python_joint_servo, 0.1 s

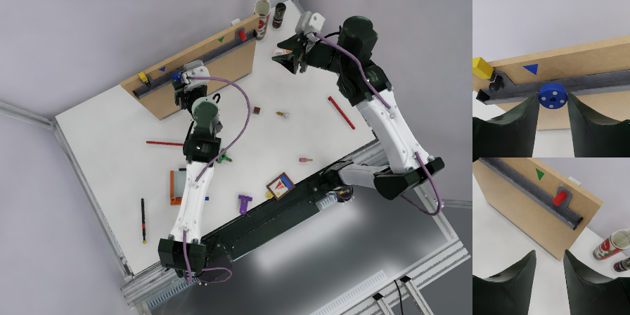R joints -2 83 84 -18 -38 -19, 428 -227 347, 78 58 -23, 61 -78 14, 32. L joints -39 108 95 9 -39 10, 504 46 319, 100 1 -6, 0 -97 -23, 33. Camera 166 55 958, 10 -6 -99, -49 -87 1
right.servo_j([-0.031, 1.454, 1.464, -0.319, -0.655, -0.323])
right.gripper.move(0.032)
left.servo_j([-0.676, 1.889, 1.663, 0.150, -0.677, 0.173])
left.gripper.move(0.033)

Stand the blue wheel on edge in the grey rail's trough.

left.servo_j([-0.734, 1.989, 1.725, 0.344, -0.726, 0.215])
left.gripper.move(0.000)
